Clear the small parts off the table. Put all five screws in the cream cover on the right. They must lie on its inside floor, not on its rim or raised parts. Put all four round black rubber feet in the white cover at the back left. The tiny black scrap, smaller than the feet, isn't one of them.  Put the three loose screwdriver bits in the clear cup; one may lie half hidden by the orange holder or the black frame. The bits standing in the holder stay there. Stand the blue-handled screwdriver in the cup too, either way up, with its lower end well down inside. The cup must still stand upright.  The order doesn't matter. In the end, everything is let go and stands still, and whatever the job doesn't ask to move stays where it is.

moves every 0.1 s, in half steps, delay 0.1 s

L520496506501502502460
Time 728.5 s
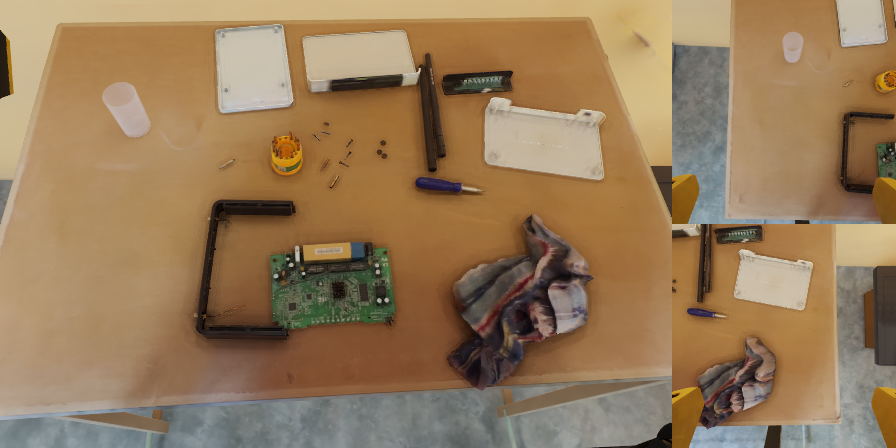C563 R590566314499588547600499505094 L434562310494586550600503507094

L539490512501504502460
L577516519494506502460
L600542525486506504460
L616572524480506506473
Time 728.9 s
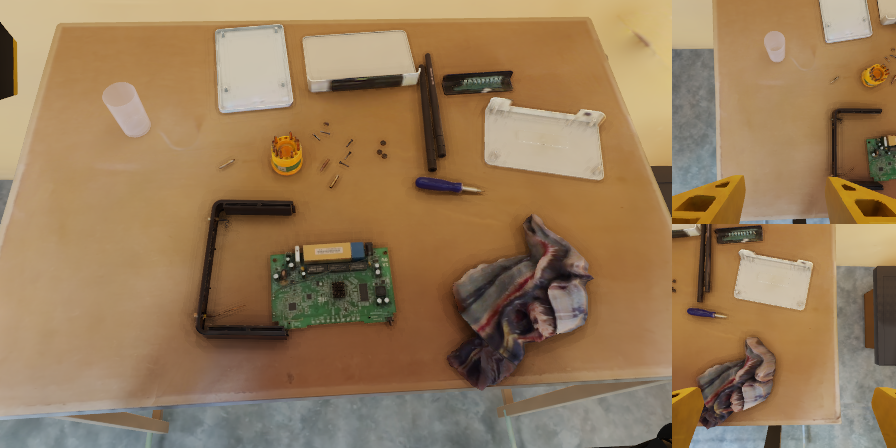C563 R590566314499588547600499505094 L447564312498588547600503497023

L616592524477506508492
L613602522473508510500
L609604524473510510500
L607608532475514509500
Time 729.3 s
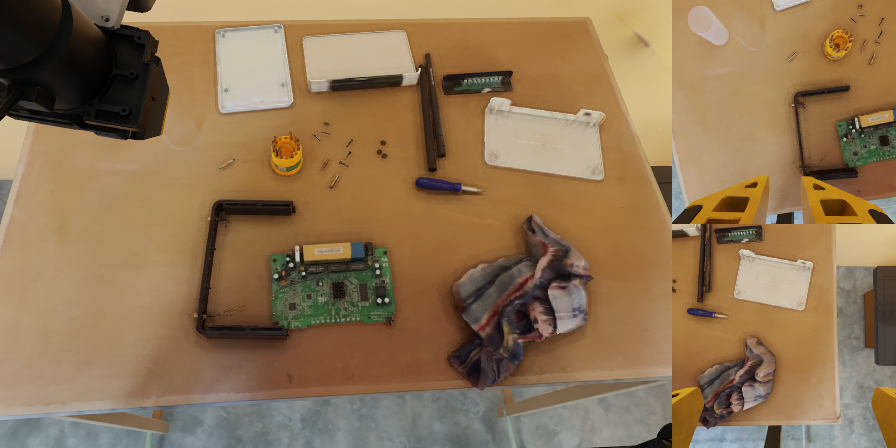C563 R590566314499588547600499505094 L469581315499595531599507484016

L606612538474518508500
L605614543474520505500
L605612550475524502500
L605606565479524497500
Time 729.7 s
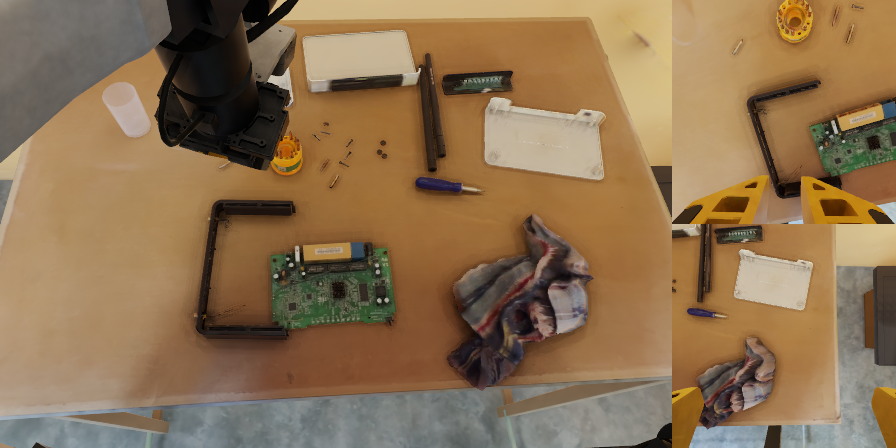C563 R590566314499588547600499505094 L485603321495599513595509471016

L608598577483526492500
L596598580486524493500
L585598581487524492500
L562580565494518492500
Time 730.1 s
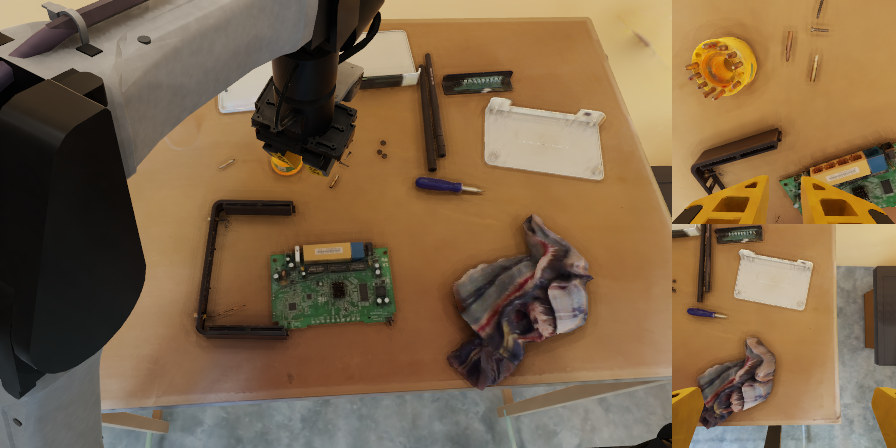C563 R590566314499588547600499505094 L499623334496600502592505461016

L544562548499514491500
L528540527500510493500
L521528517501508494500
L515516512501506494500
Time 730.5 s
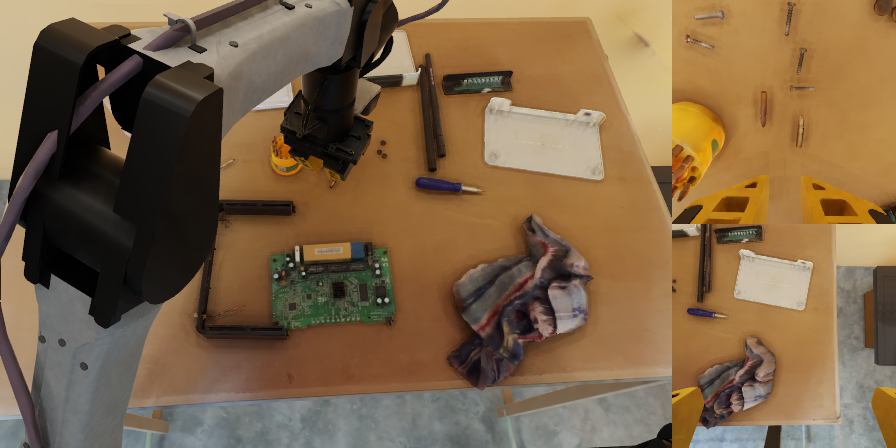C563 R590566314499588547600499505094 L502633338496600499590503457016

L514506510503504493500
L513504508501504494500
L511504505
L509504503
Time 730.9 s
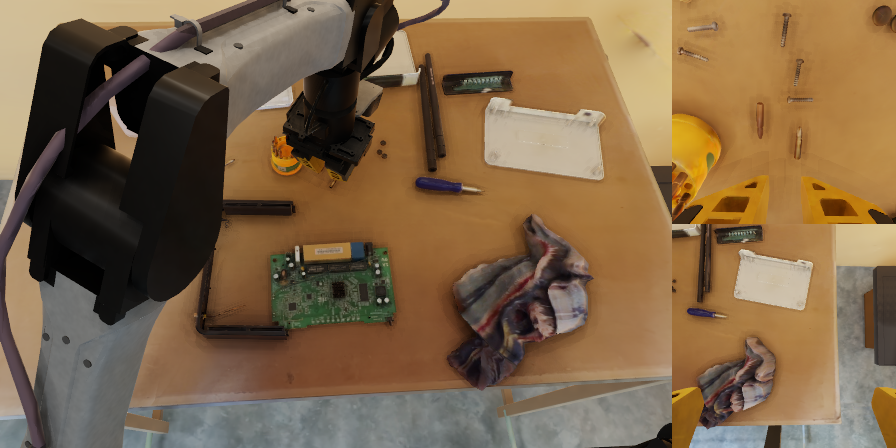C563 R590566314499588547600499505094 L503634339497600500590502457016

L509504503
L508504504
L508502504
L506500506
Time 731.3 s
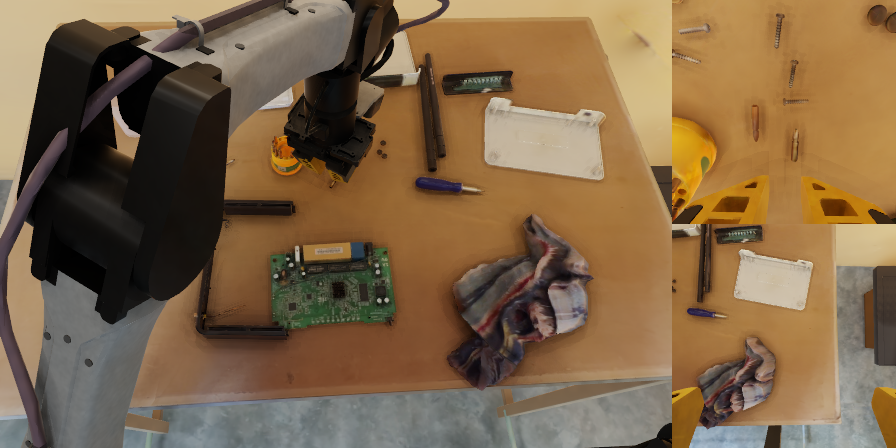C563 R590566314499588547600499505094 L503635338498600498590501456016

L504496507
L503494505
L502494503
L501496502
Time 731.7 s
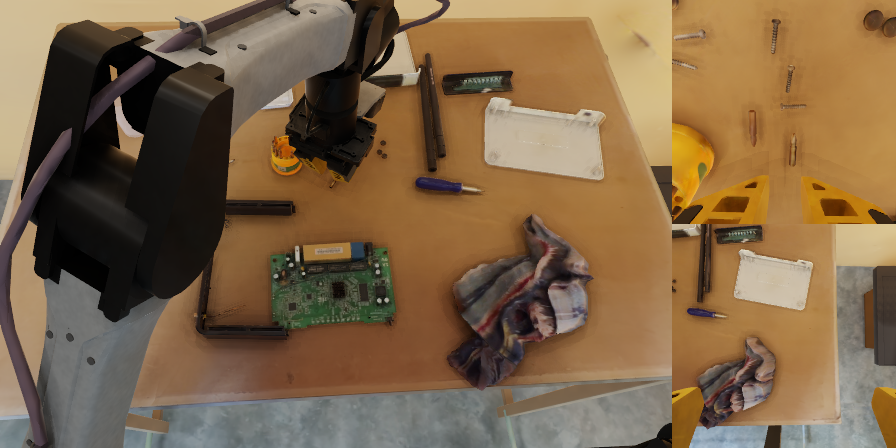C563 R590566314499588547600499505094 L504635339499600499590501455016

L501496502
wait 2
L505500497
L509504496
L509510496
L508514497
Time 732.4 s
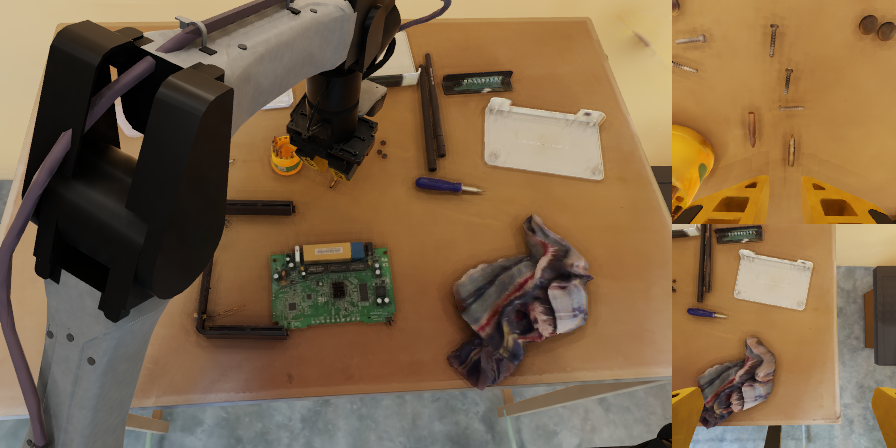C563 R590566314499588547600499505094 L505634339499600500589501455016

L505520497
L501526494
L499530491
L497532488
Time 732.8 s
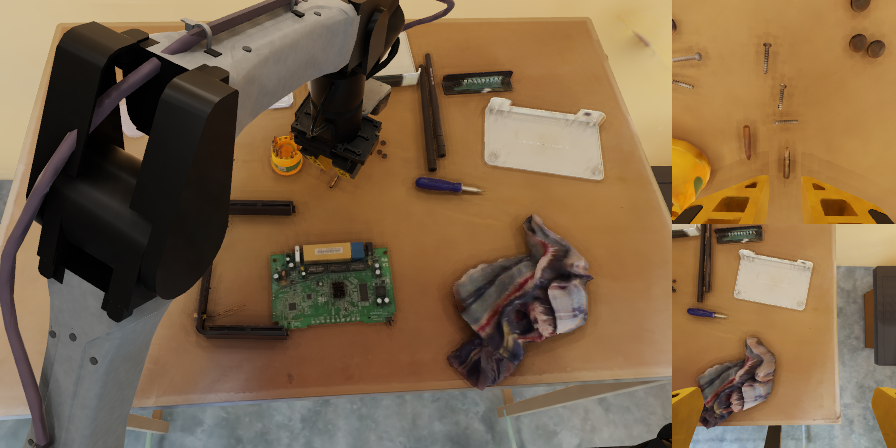C563 R590566314499588547600499505094 L506635341501600502589500455016

L493534483495498503500
L492536481493498504500
L490534478492498506500
L492530481493498504500
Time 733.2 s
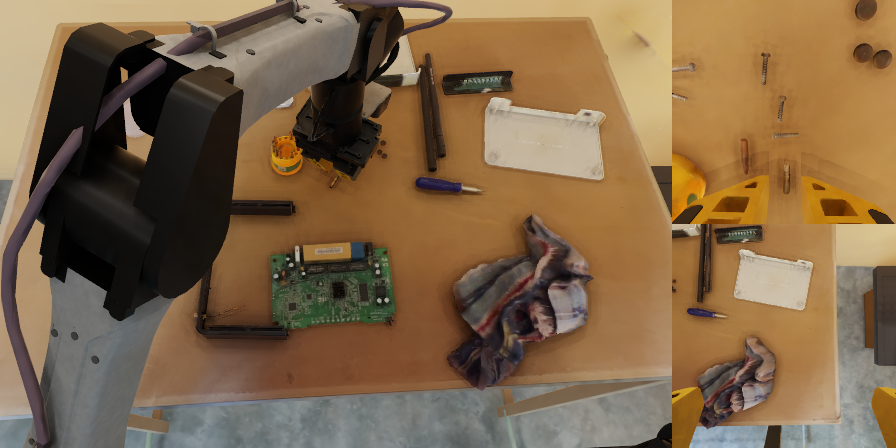C563 R590566314499588547600499505094 L506637341501600503589500455016

L492532481493498504500
L491532479492498506500
L491530479492498506500
L491526479492498506500
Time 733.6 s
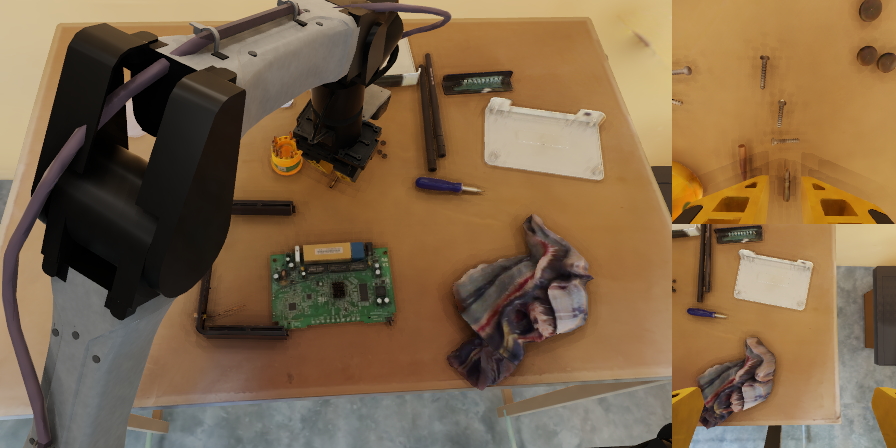C563 R590566314499588547600499505094 L506639341501600503589500455016

L492524481493498504500
L492522481493498504500
L492522481493498504500
L495516484495498503500
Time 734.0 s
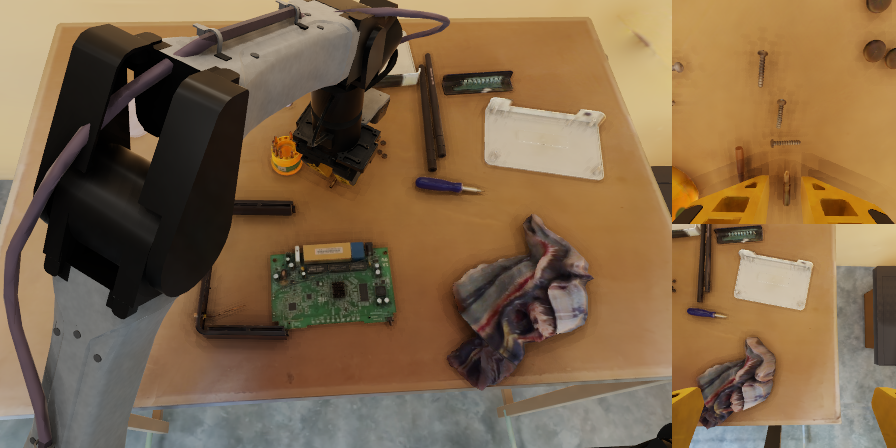C563 R590566314499588547600499505094 L506640340500600501589500455016

L498510489
L497508492
L497508492
R500500500500500500460 L497508492497500502484
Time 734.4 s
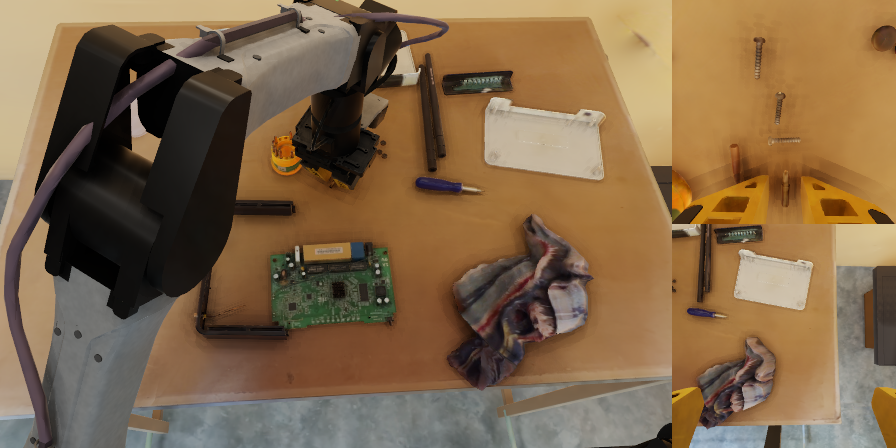C563 R590566314499588547600499505094 L506641340500600501589501455016

R500500500500500500460 L497508492497500502484
R500500500500500500460 L498508494
R500500500500500500464 L498508494
R482496509500502500476 L498508494
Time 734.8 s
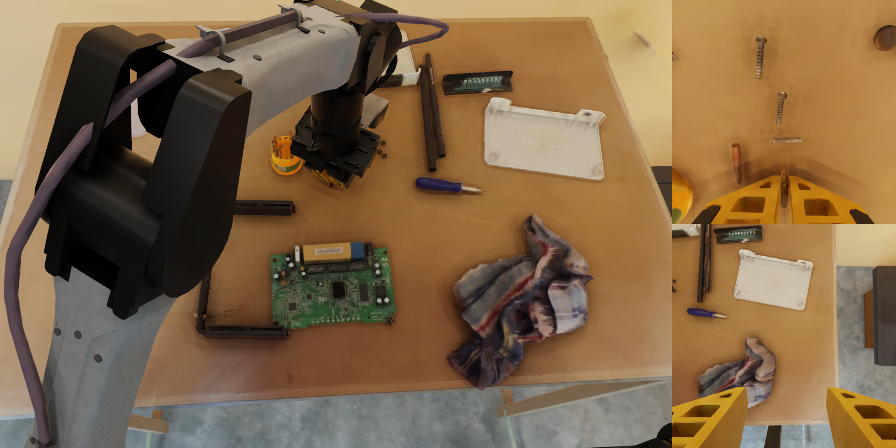C563 R590566314499588547600499505026 L505641340499600501589501455003

R466494518501502502493 L498508494
R432506535498508504500 L509444511508500494498
R409514551496514505500 L518380527521500488498
R392534562493524507500 L517340525523500487498
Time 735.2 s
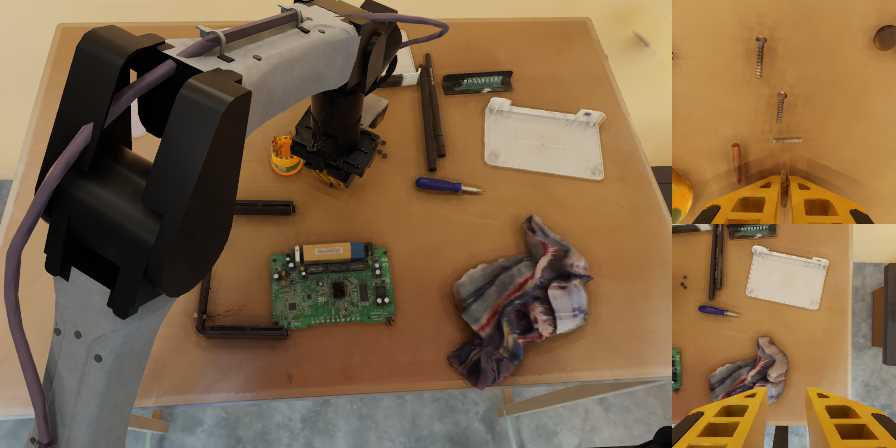C563 R579570318495590543600501508019 L505640338498600499589501455003

R390548566491532508500 L516304528526500485498
R390560566489538509500 L494298523528498484498
R392568564488540510500 L472314512527498487498
R394572565488542510500 L418358499517500493498
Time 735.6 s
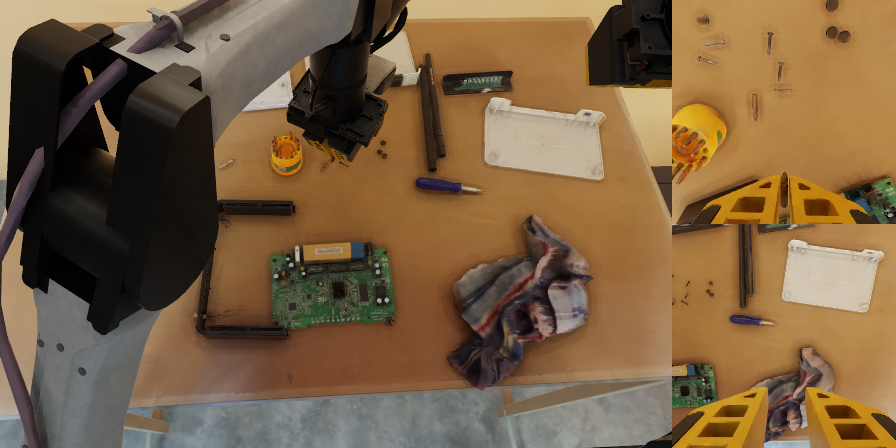C563 R559583328496594533600505497019 L505619338501600503589501455003

R393572566489542509500 L374390497513500498498
R390574566489542509500 L337408511513500501498
R389578564489540509500 L329418517514504503498
R389582564488540508500 L336424541518508502498
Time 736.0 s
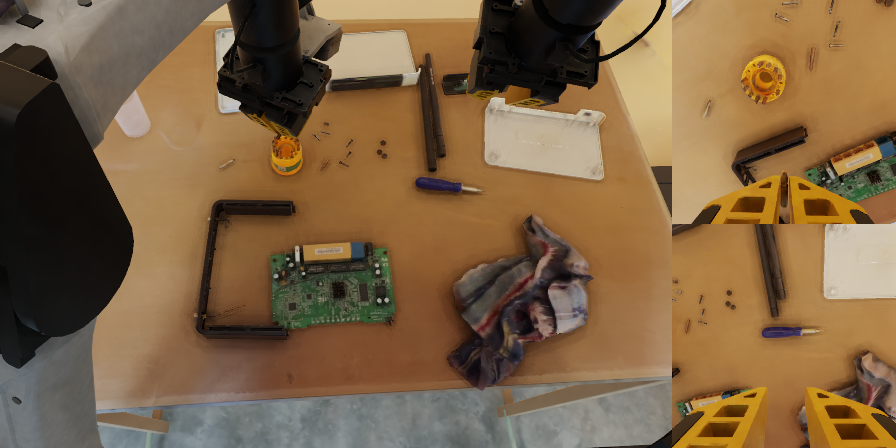C563 R540600338499598522598506480019 L483608338501600504591501459003

R386584563488538508500 L341428557520510506498
R384588560488534508500 L342438569519512507498
R385592552488532508500 L343446578519512507498
R394590543491526508500 L349478583514512507498
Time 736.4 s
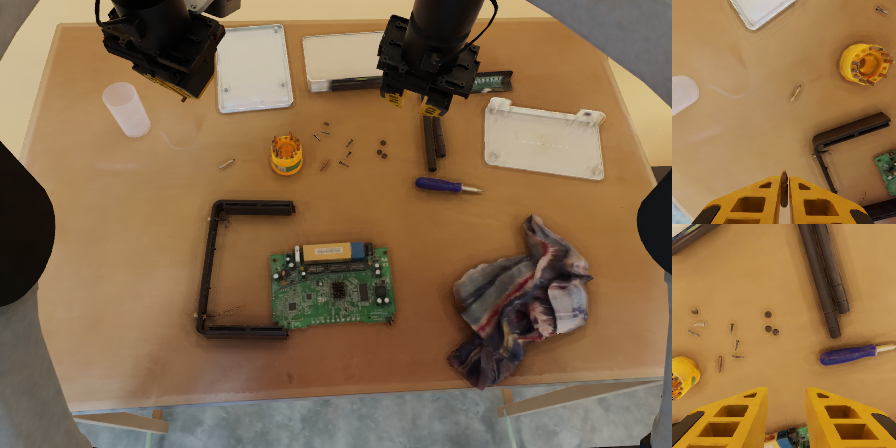C563 R522617348500599514593505464019 L458601347500599511592504460003

R404590540494524509500 L355496586513512508498
R431572526497516507500 L388510577513512508498
R452558518499512506500 L414516569512512507498
R472538504498506501500 L445518548509512506498
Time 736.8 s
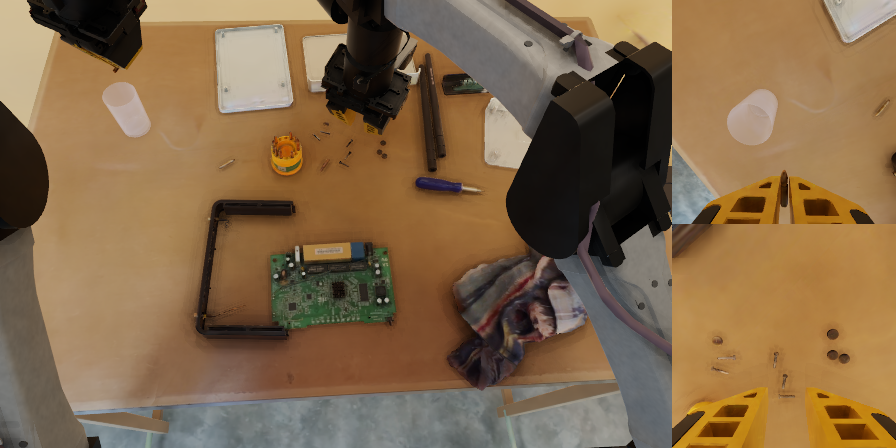C563 R511633353500600509590504456019 L439608359498599512591507459003

R481528503498504501500 L463522534506508506498
R484516501 L473520518502506503498
R486506500 L476524507499504503498
R484498501 L475532502497502502498
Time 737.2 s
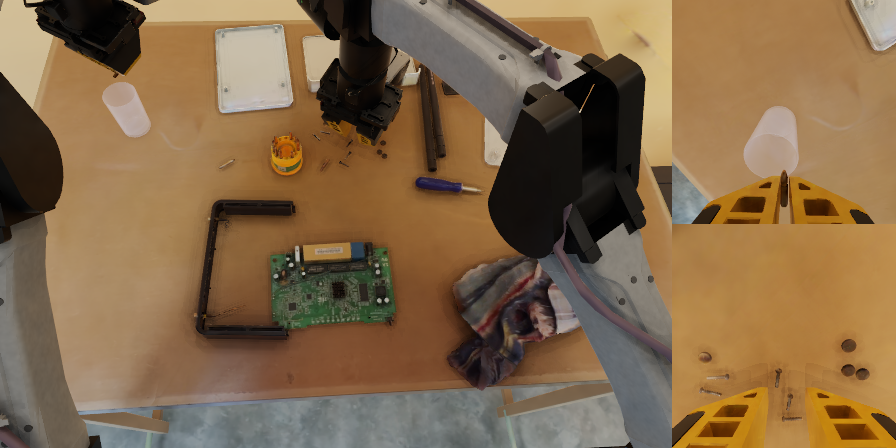C563 R511637353501600507589502455019 L438615363498599510590506456003

R484496501 L476540497494502502498
R486498500 L477526498
R487498499 L477508501
R487500499 L476492504
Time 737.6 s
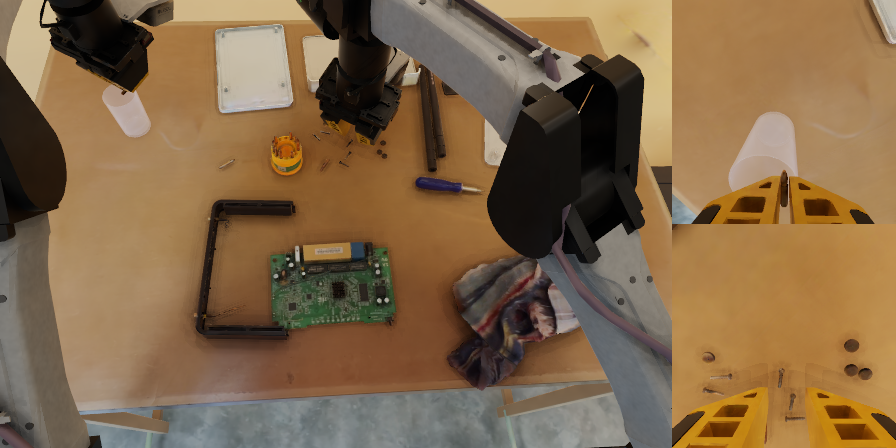C563 R510637353500600508589503454019 L437622361499600505589504455003

R492500498 L477486505
L477486505
L477486505
L480486506
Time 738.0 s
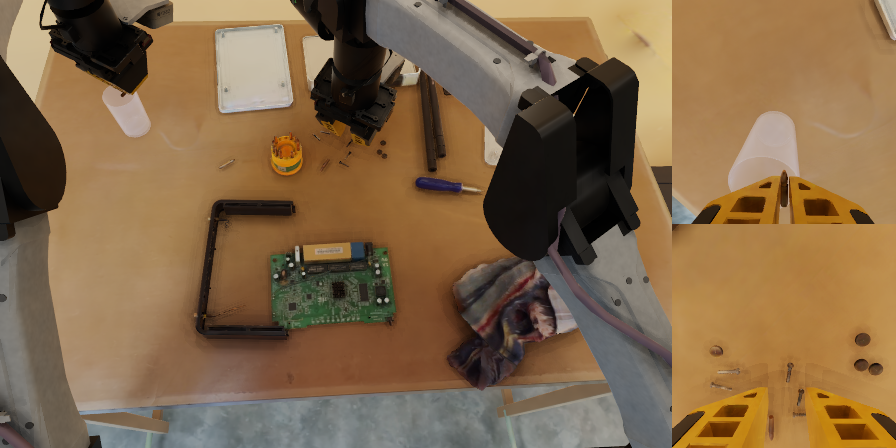C563 R509637353500600508589504454019 L436622361498600505589504455003

L487486506
L496486508
L499488506
L499492506
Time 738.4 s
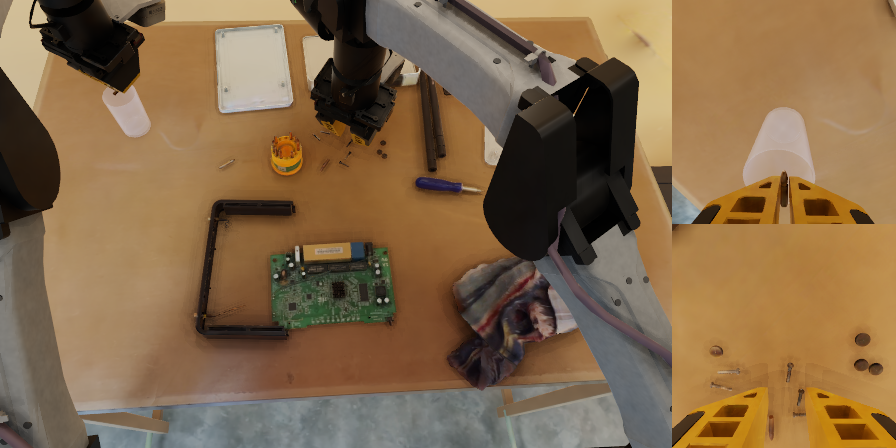C563 R509637353500600508589504454019 L435621362498600507589505455003

L499494503
L499494503
hold
hold
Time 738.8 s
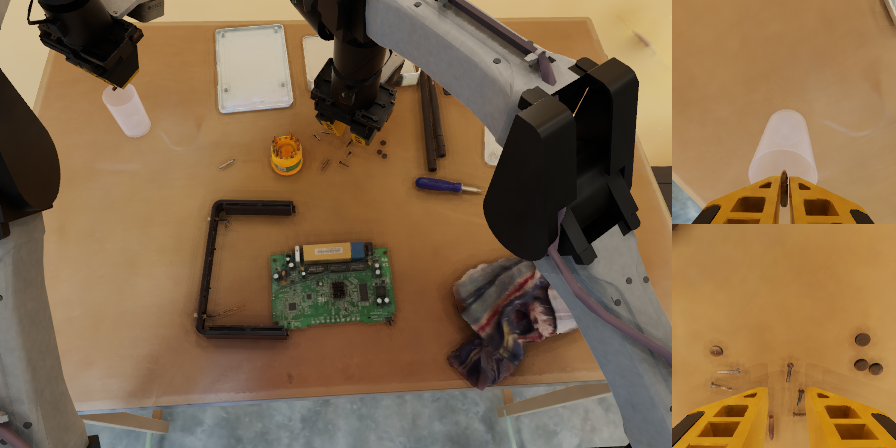C563 R509637353500600508589504454019 L435620362498600508589505455003

hold
R503508501
R504514502
R504514499
R503512501
R506508501
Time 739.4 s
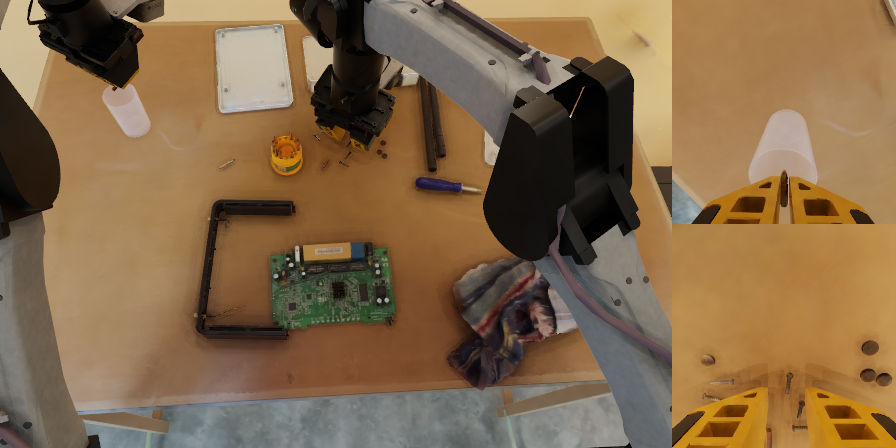C563 R509641353500600507589503454019 L435620362498600508589505455003

R502502503
R502498503
R504502502
R504504502
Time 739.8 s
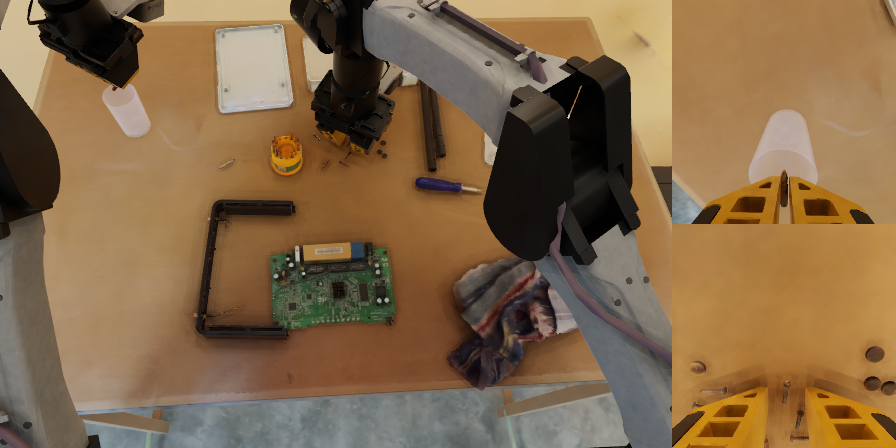C563 R509641353500600507589503454019 L435620362498600508589505455003

R504508502
R504508502
R504508502
R504508502
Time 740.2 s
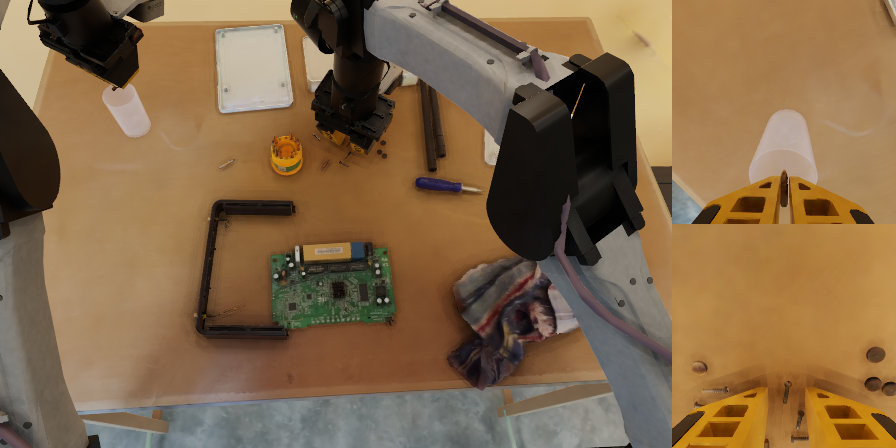C563 R509641353500600508589504454019 L435620363498600508589505455003

R504508502
R504508502
R504508502
R504506502
R504508502
R504508502500500500481 L502500499500500500519
R504508502500500500481 L502500499500500500519
R504508499 L502500499499500498512
R504506499
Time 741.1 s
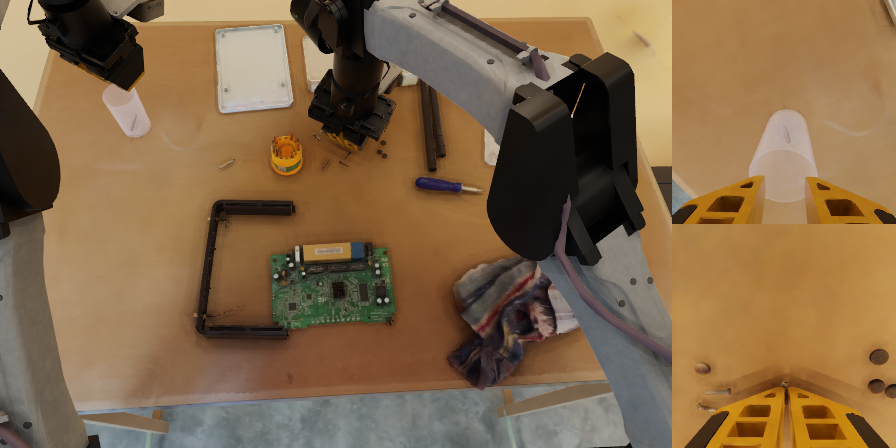C563 R509641353499600509589505454001 L435620363498600508589505455020

R506506498 L501462504507500500500
R506506498 L499426506514500503500
R498436511512500507500 L518424495511508502500
R488366525523500516500 L540436481507514503500
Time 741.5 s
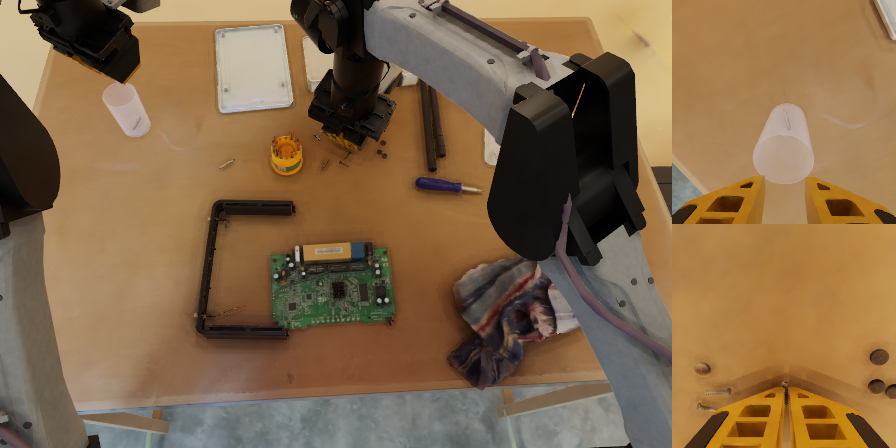C563 R509642353499600509589505454001 L435615363498599510589507455020

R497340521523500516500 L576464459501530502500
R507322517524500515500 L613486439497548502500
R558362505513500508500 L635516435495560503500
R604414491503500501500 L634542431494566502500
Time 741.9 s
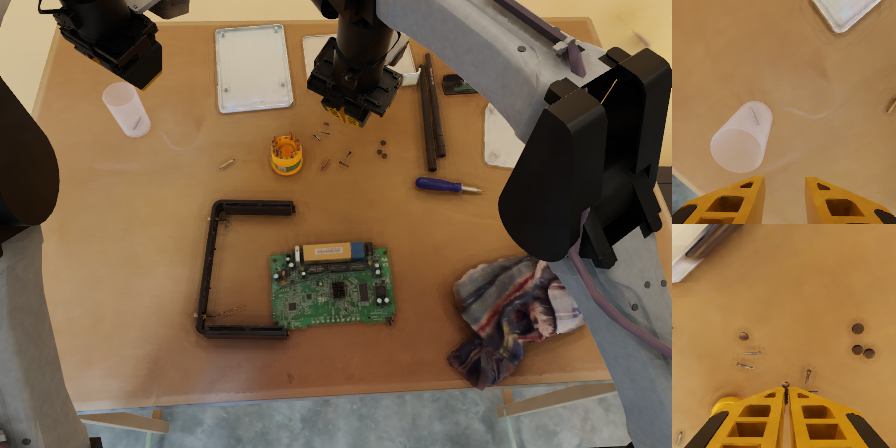C563 R508624354495599515589512455000 L450615355498600508579506439020

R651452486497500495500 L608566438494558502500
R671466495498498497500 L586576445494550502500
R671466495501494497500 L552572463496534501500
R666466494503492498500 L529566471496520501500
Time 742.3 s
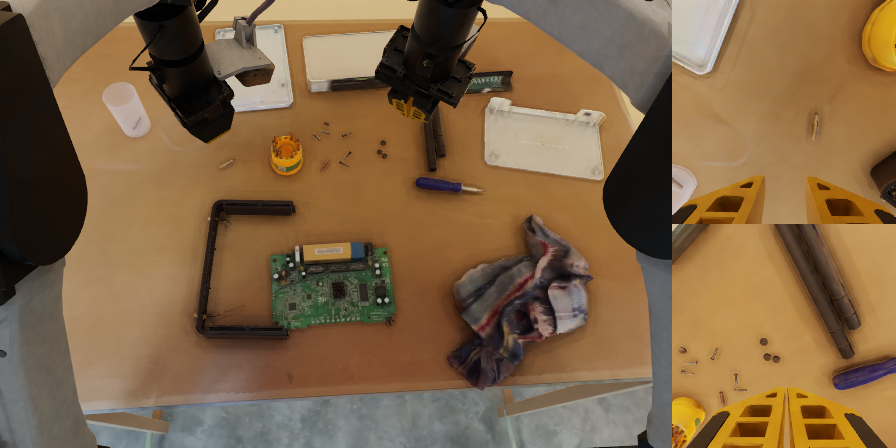C563 R535622351499600509587505451000 L466630347499600503560504420020

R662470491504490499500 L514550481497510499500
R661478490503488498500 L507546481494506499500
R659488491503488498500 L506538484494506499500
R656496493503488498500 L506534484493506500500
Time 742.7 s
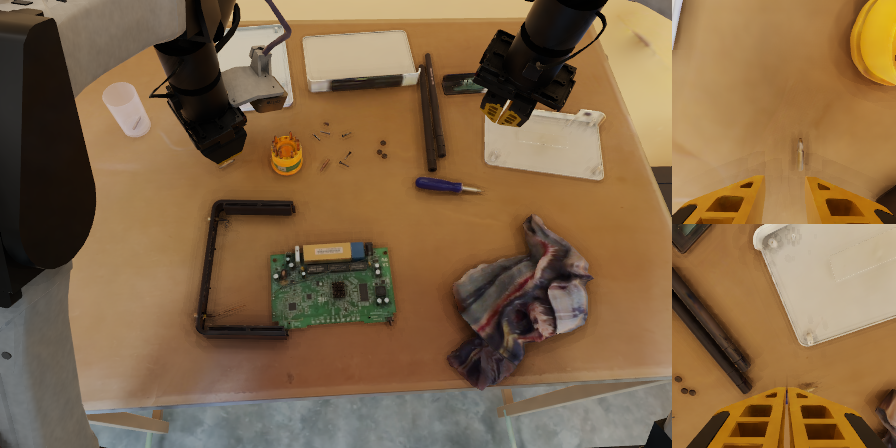C563 R563622349500600507586503450000 L467635347499600505558505419020

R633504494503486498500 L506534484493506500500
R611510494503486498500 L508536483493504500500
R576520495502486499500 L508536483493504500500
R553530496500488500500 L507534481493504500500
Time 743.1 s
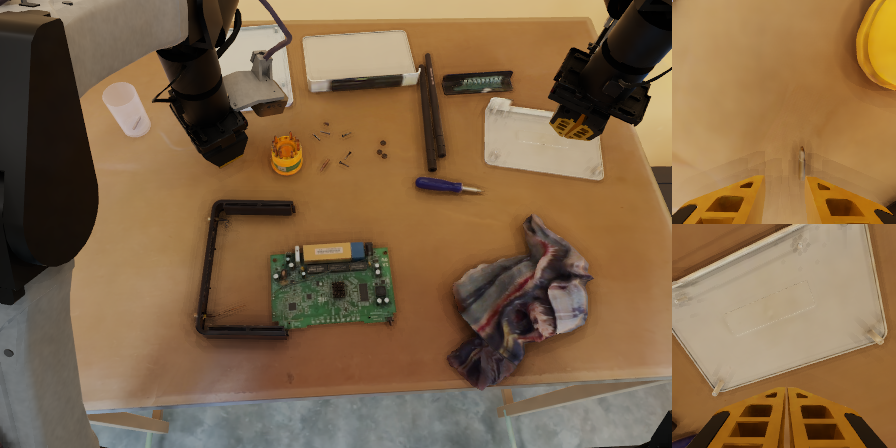C563 R582628348501600505587501451000 L467637347499600504558504418020

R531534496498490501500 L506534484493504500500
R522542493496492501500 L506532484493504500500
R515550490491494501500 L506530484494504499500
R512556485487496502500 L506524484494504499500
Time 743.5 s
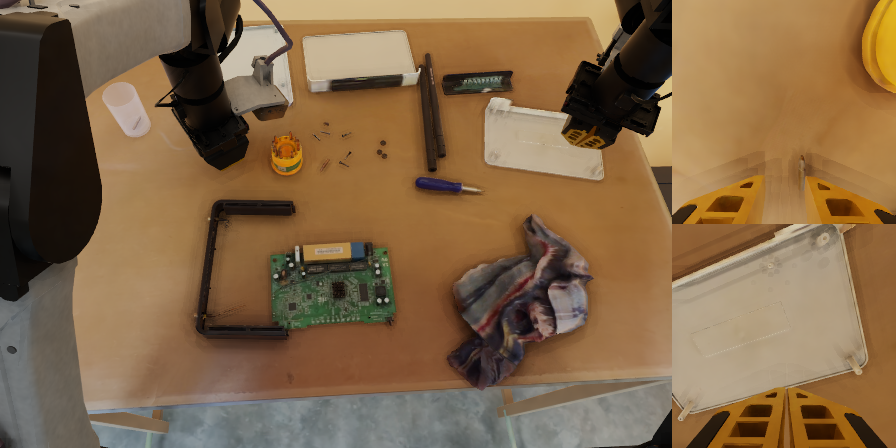C563 R586633348501600505589501454000 L467639347499600504558504418020

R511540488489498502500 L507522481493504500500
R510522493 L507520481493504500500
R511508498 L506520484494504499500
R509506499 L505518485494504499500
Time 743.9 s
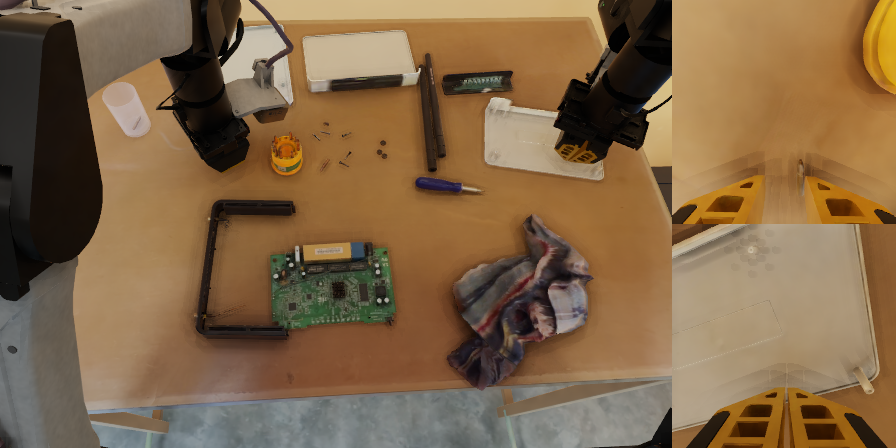C563 R586637347501600501589499454000 L467640346498600503557503418020

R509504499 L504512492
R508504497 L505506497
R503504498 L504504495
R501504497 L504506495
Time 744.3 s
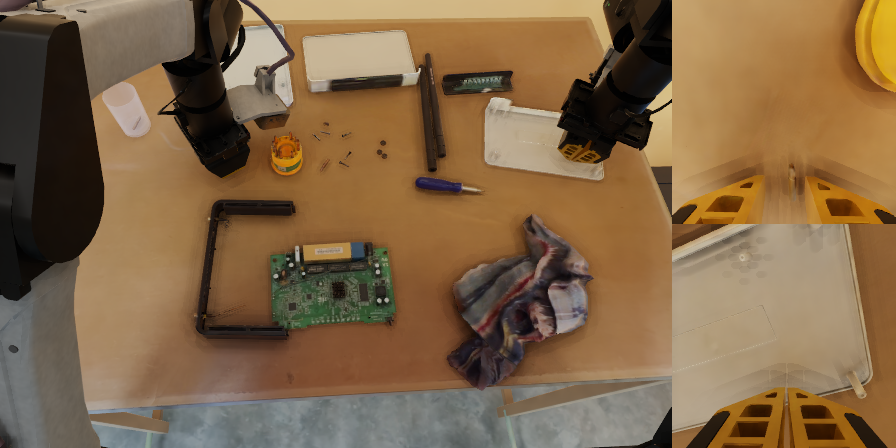C563 R587638347501600501589500454000 L467641345498600502557503418020

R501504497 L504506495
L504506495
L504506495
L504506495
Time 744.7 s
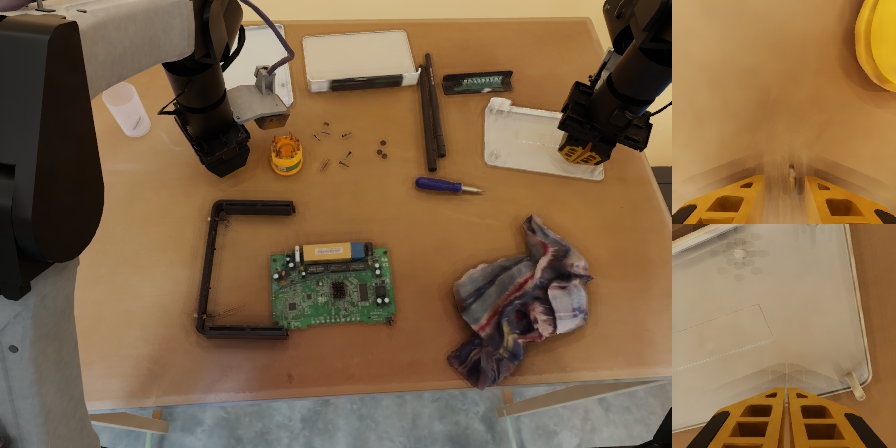C563 R587638346501600501589500455000 L467641345498600502556503417020

L504506495
R500464507506500498500 L504506495499500498480
R500428514512500499500 L504506495499500498480
R466410518513502501500 L502502496500500500495
R434394527517502501500
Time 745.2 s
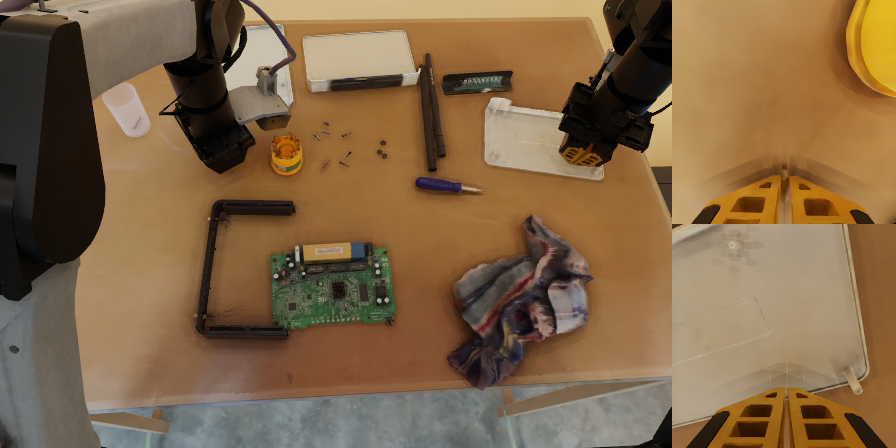C563 R587636345501600498589499454000 L468641345499600502556502417003

R384410531517506501521
R344434529513506501521
R326448524512512504513 L504440517512500497498
R325460522512518504500 L507376536526500495498
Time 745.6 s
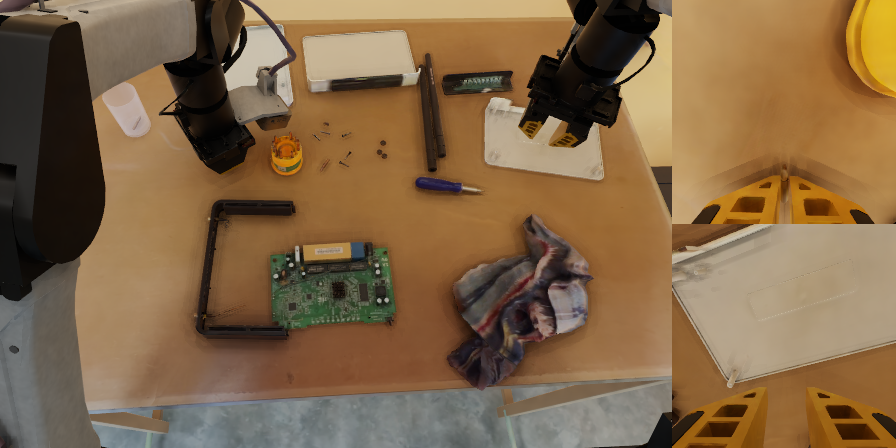C563 R565627349500600504590502457020 L468641345499600502556502417003

R327476518509520503500 L497338538528498496498
R328482515507522503500 L487312542531498496498
R331486516508522502500 L445336548525496498498
R332492518508522502500 L407376554517494501498
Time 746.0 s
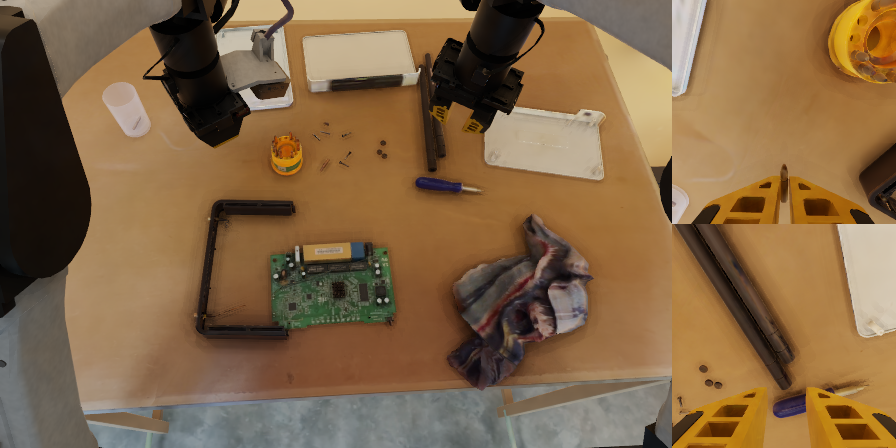C563 R536626352498600506589504454020 L467621348500600507555506417003

R346508518510520501500 L366398562514490503498
R358526517510520501500 L349414566514490503498
R404536511508518497500 L365446560512496504498
R441542508508514497500 L382468554513498506498
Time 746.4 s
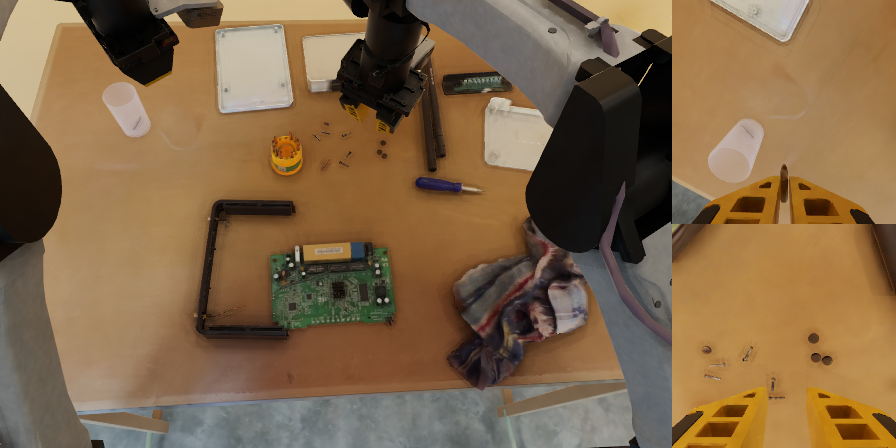C563 R511632354497600507586507450020 L445607357498599512561511422003

R477530505505512497500 L420510531505502504498
R492520506505508497500 L446542512497502502498
R496510501504506495500 L468540502
R498508497503504493500 L477532498
